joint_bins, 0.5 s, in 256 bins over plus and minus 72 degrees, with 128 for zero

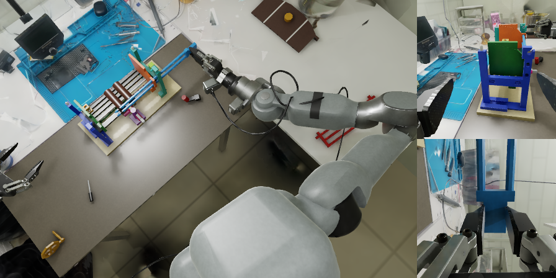R joints -37 18 -26 114 -21 -23 19, 582 -220 137, 96 28 -1, 0 1 100, 24. L joints 120 20 -56 -73 -104 -26 72, 525 329 213, 40 -90 -17, -91 -41 1, 84. Camera 98 34 1074, 22 -14 -96, -55 -84 0

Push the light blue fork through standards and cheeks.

128 130 127 130 126 125 127 0 128 128 128 128 128 128 128 213
